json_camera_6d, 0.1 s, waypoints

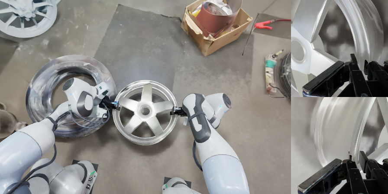R 162 97 986, -54 24 81, -84 -27 -48, 16. L -166 69 992, 49 37 79, -86 6 50, 15. Camera 1161, 0 -31 -95
{"right": {"position": [0.162, 0.097, 0.986], "rotation": [-0.103, 0.933, -0.344, -0.835, -0.269, -0.479], "gripper": 0.016}, "left": {"position": [-0.166, 0.069, 0.992], "rotation": [-0.133, 0.928, -0.348, -0.863, 0.064, 0.501], "gripper": 0.015}}

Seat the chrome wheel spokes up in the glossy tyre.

{"right": {"position": [0.159, 0.082, 0.944], "rotation": [-0.104, 0.939, -0.329, -0.832, -0.263, -0.488], "gripper": 0.000}, "left": {"position": [-0.161, 0.054, 0.951], "rotation": [-0.118, 0.939, -0.324, -0.851, 0.073, 0.521], "gripper": 0.000}}
